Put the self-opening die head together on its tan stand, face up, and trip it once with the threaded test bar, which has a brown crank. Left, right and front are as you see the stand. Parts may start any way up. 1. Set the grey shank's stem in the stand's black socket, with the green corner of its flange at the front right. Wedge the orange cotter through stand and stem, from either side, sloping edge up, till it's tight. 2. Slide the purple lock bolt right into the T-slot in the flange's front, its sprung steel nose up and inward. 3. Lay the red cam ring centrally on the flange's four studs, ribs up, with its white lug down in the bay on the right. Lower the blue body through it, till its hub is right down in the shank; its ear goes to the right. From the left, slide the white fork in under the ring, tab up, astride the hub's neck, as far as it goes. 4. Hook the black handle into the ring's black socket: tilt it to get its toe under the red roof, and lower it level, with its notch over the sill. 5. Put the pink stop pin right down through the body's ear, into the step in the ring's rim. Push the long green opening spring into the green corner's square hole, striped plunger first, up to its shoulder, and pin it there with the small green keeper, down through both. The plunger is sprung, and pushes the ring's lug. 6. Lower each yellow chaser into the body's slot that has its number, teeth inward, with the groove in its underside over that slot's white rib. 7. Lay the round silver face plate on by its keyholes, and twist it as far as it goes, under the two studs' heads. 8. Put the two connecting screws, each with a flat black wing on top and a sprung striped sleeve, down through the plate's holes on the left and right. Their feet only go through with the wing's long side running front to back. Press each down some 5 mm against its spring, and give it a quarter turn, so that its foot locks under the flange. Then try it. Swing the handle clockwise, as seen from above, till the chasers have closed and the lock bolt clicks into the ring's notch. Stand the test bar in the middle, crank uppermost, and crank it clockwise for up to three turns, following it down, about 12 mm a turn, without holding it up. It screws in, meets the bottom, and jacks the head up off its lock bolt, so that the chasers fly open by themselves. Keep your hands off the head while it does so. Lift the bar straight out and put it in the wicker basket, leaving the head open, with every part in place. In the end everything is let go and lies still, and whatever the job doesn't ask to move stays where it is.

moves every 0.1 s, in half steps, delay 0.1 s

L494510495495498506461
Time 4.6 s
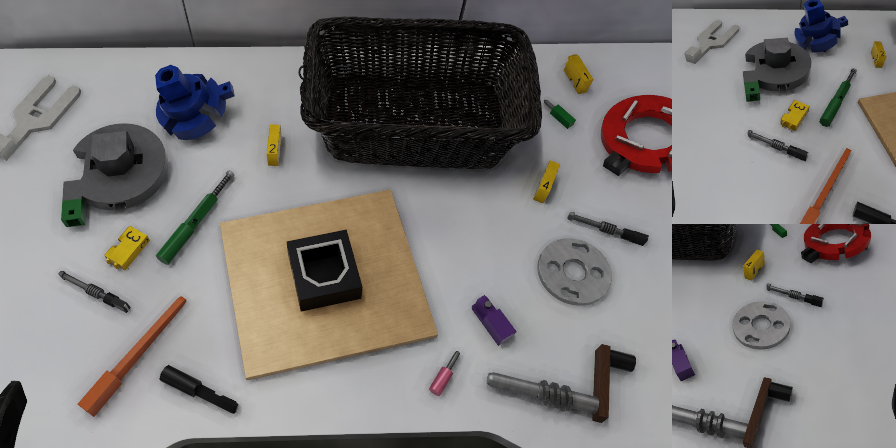C561 R580618280500550587600498501100 L430615281506548587600496495100

L488522489488494513461
L482538478477492522474
L477550469470490527492
L473558479469494526500
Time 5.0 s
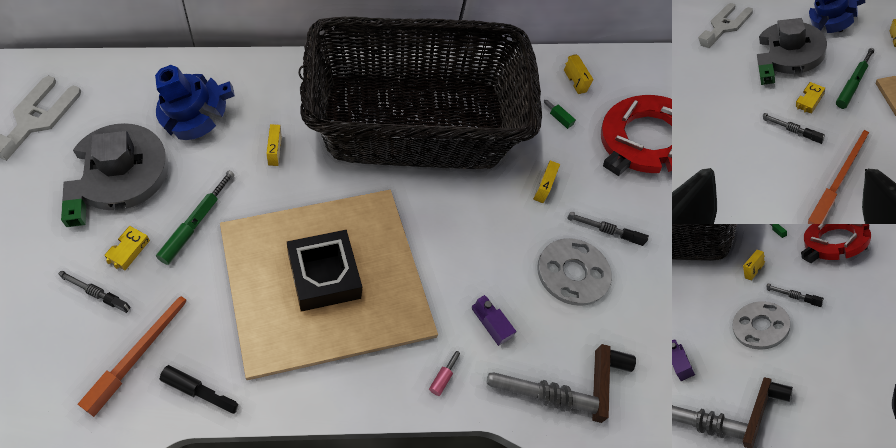C561 R580618280500550587600498501100 L428620278498556583600505499061

L481542488480496517500
L488524495489498509500
L494510497494498503500
L496506499
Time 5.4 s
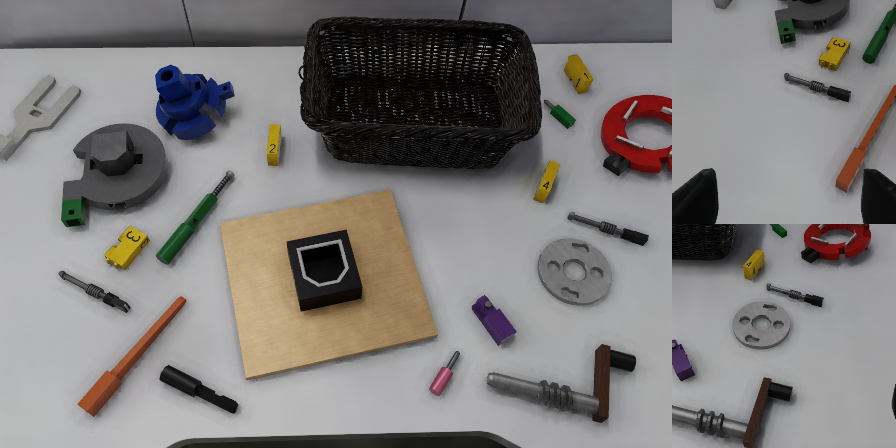C561 R580618280500550587600498501100 L426625277494562578599512499061

L497504500
L497504500
L497504500
L497504500
L497504500
L497504500
L499504499
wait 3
L505492521499506499500
L513480542501512496500
L520468564505514491500
L525456579511516488500
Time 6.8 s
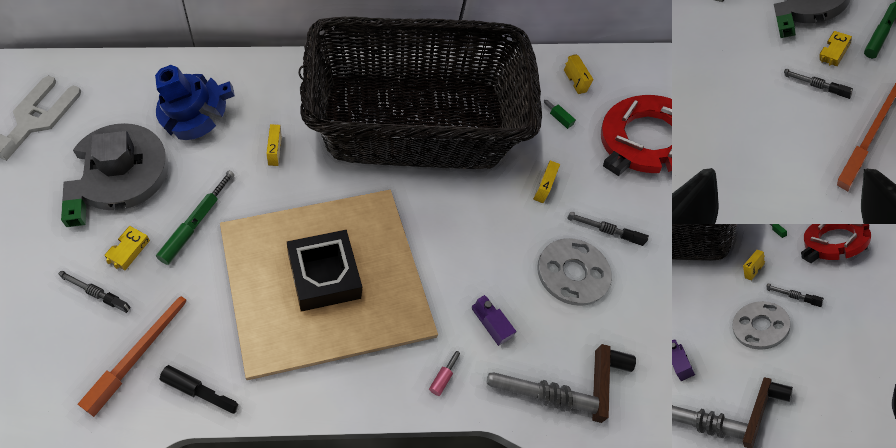C561 R580618280500550587600498501100 L427624283497565576599510495061

L528452582512516487500
L527454586513514485500
L524458589513510485500
L525462592512510484500
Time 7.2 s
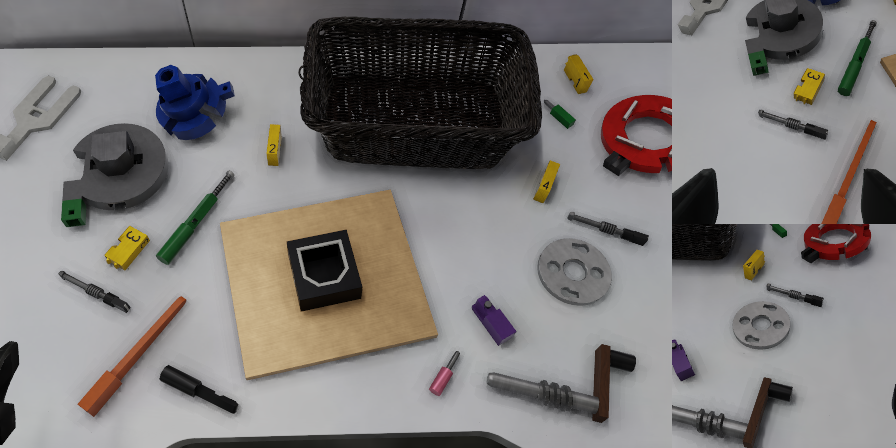C561 R580618280500550587600498501100 L430620296507563577599503489061

L519466568511506488500
L518472570511504488500
L517478577511502488500
L519480590511502485500
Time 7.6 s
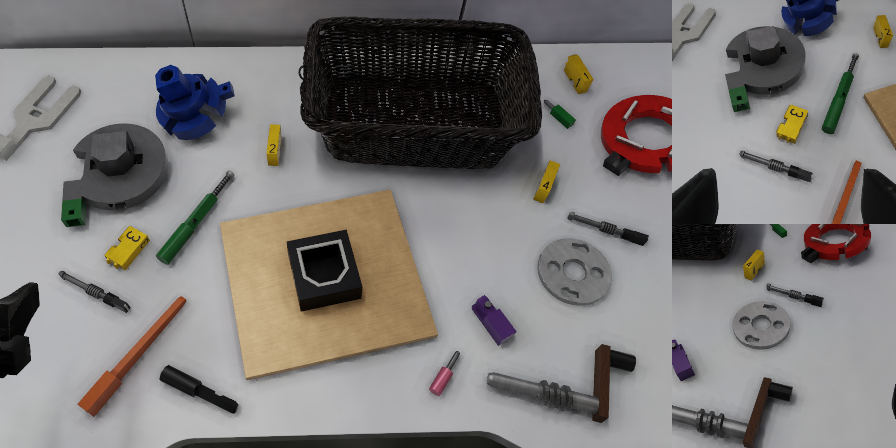C561 R580618280500550587600498501100 L432619305512562577599499485061

L515478570511500488500
L513484569511498488500
L512492576509498490500
L513498590509496487500
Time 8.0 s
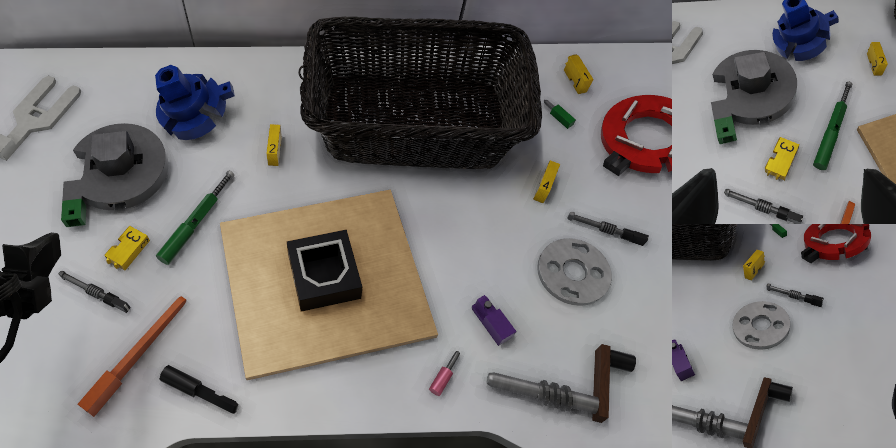C561 R580618280500550587600498501100 L434620316515561578599494486061

L509490570509496490500
L508496569510494492500
L507508573508494494500
L506514583508492494500
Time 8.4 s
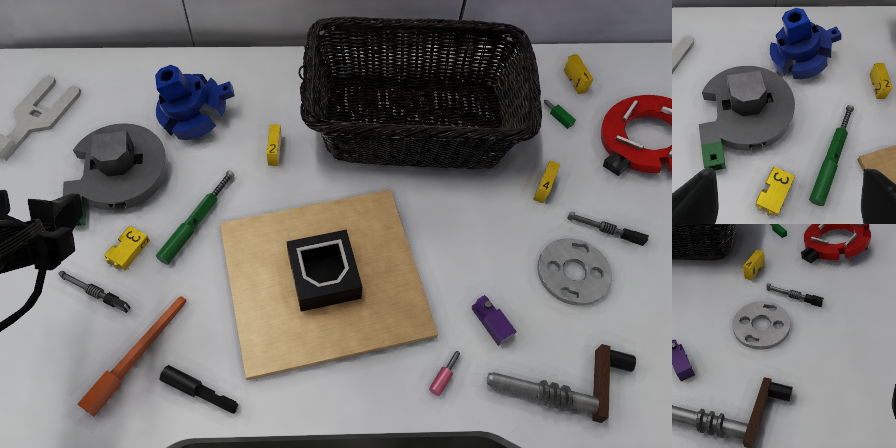C561 R580618280500550587600498501100 L435623327515560579599490488061

L503506565508492494500
L500514562507490495500
L500522565506490497500
L500534575504488498500
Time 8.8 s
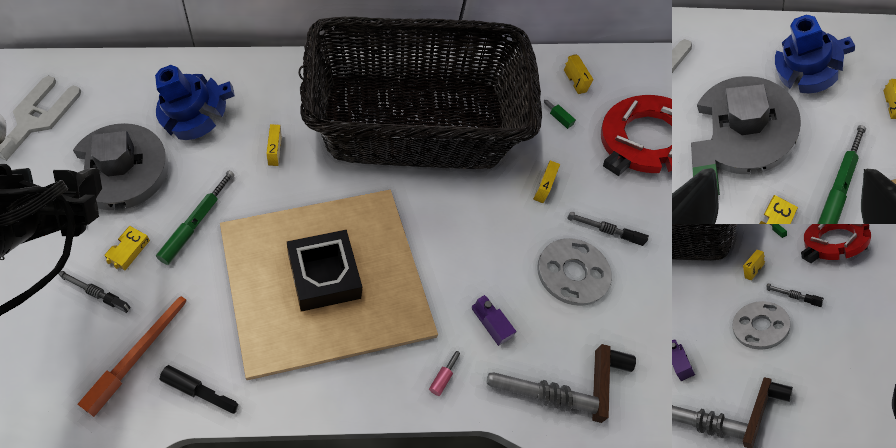C561 R580618280500550587600498501100 L436629337513561578599488493061

L499520558506490500500
L496524553507488501500
L494534554506488503500
L492548560504486504500
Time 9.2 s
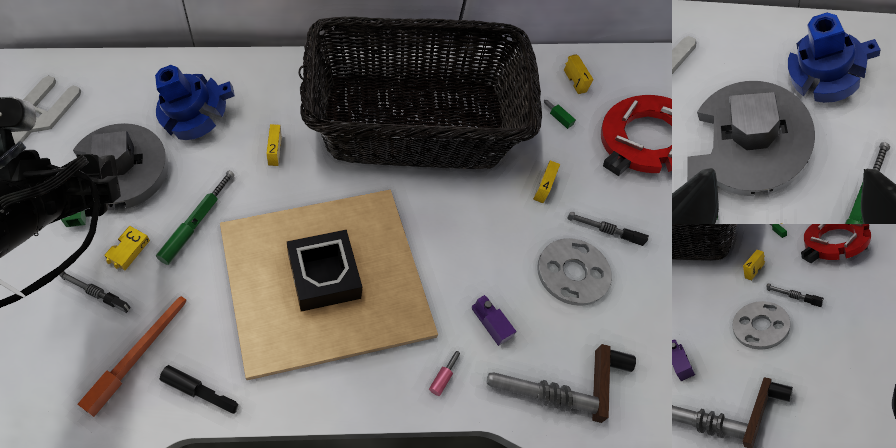C561 R580618280500550587600498501100 L435637346507562578599490499061

L492532547506490503500
L494534543507490504500
L494542543505488507500
L491550546503488508500
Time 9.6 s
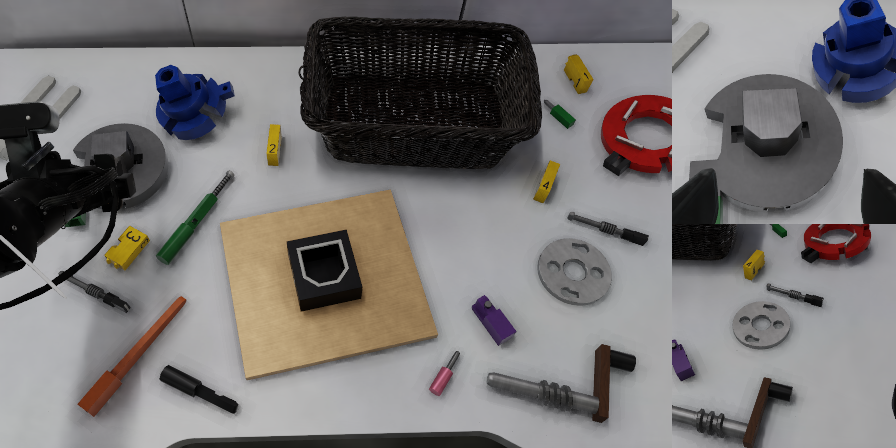C561 R580618280500550587600498501100 L434647352501563577600493504061

L493528534505490507500
L493522529506492505500
L494520524506492505500
L493522523505492507500
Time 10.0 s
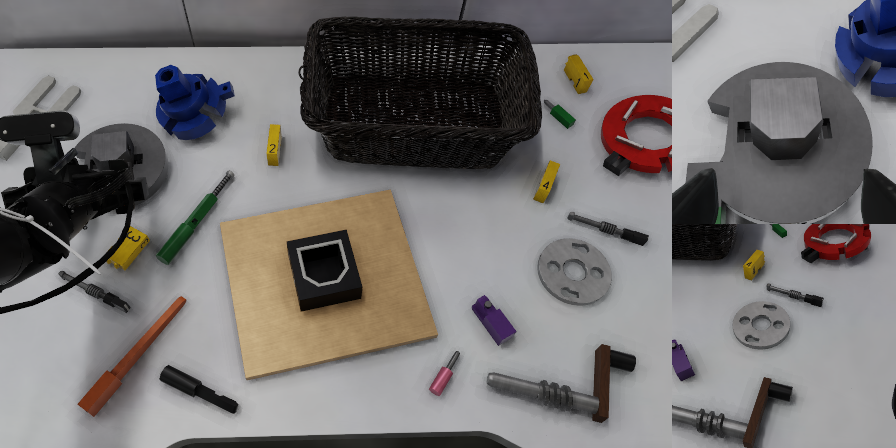C561 R580618280500550587600498501100 L432655355495564576600498508061

L494518522505492507500
L495508517506494505500
L497504516506494505500
L497502516506494503500
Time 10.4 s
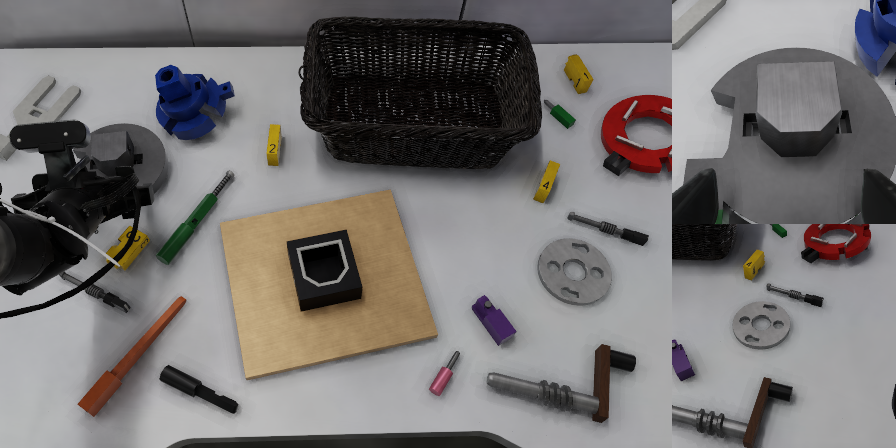C561 R580618280500550587600498501100 L431660356491565576599501511061

L498502514506494503500
L496502513506496503500
L496502513504496504500
L496502513504496504500
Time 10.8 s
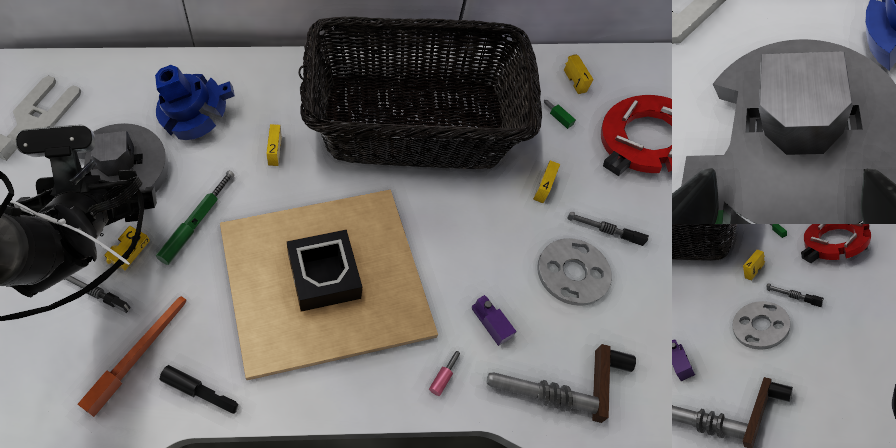C561 R580618280500550587600498501100 L430663357488565575599503513061

L499496513506496503500
L501490511507498501500
L501486511506498500500
L501486511506498500500
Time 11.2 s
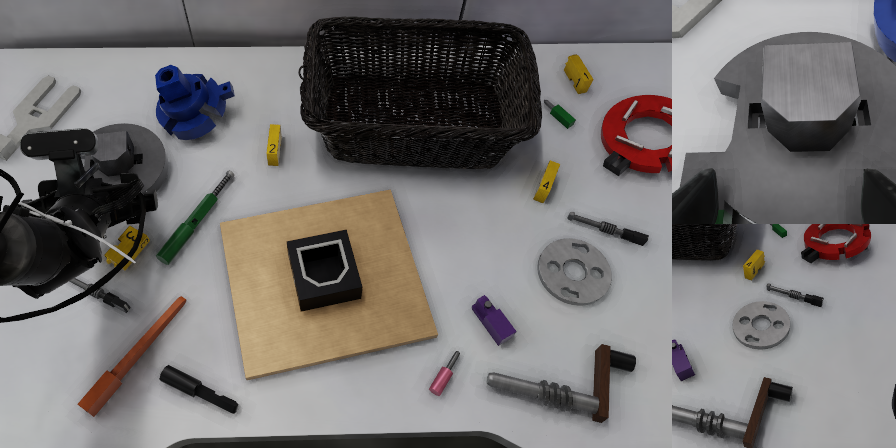C561 R580618280500550587600498501100 L430664357487565575599505514061

L501486511
L502486510
L500488508
L500488508
L500488508
L500488508
L500488508
L500488508
L500488508
L500488508
L502490507
L502494504
L500494503
